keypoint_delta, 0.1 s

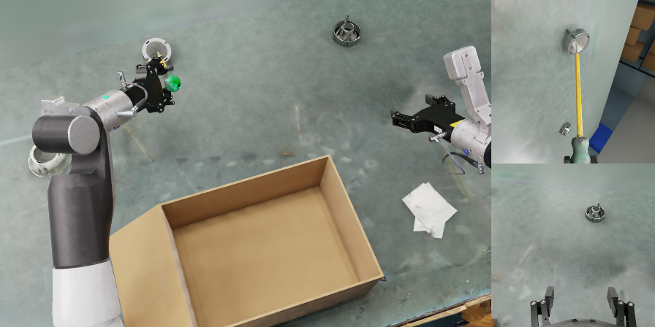R 314 798 509, -33 58 74, 91 0 41, 69. L -145 771 555, 46 48 74, -19 -76 62, 26. Camera 967, 0 90 44, 100 0 0

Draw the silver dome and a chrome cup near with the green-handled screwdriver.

L497515508506519484496480515
